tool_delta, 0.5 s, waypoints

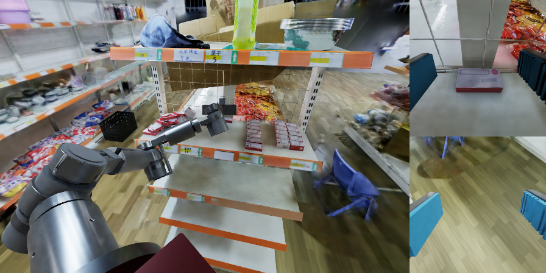R 650 694 11, 53 70 47, 65 2 -76, 74. L 96 388 813, 25 44 86, 97 -9 -23, 73. Base. Head 48 33. Camera 458, -1 55 83, 100 1 0

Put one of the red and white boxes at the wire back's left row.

R500501500500500500500 L536313473569496480501 B500500500 E499500
